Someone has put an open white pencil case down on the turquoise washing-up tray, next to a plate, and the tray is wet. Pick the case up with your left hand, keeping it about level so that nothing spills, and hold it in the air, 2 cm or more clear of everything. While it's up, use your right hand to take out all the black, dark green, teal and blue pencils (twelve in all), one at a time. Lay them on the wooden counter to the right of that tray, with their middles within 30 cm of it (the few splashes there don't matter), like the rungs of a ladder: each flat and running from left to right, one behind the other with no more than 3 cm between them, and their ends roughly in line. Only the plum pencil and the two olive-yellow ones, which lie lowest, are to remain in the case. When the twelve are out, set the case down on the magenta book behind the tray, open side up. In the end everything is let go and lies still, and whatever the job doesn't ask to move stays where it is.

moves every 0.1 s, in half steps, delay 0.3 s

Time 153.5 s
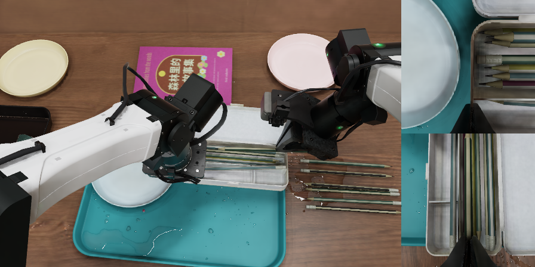C559 R531652332448585501511505599005 L485664329500597523599502490002

R498494502
hold
hold
hold
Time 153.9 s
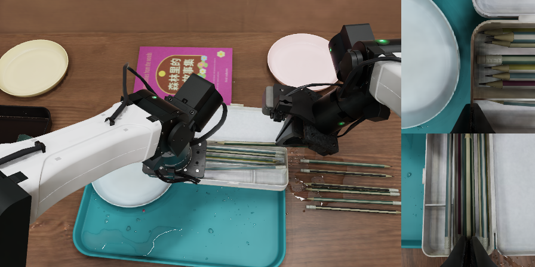C559 R531650333446584503511503599005 L485664329500597523599502490002

R530500500
R560500500
R579502504504498500500
R581506510506496500500
R579508514504492502500
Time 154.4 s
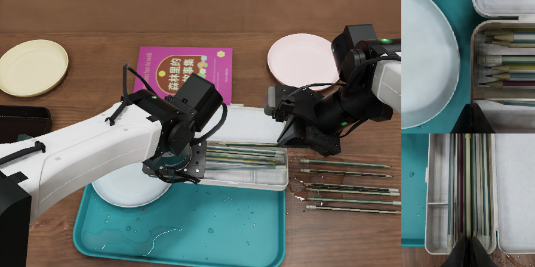C559 R533649332445584503512505599005 L485664329500597523599502490002

R577508516504492502500
R578510520506492502500
R578510520506492502500
R576510520506492502500
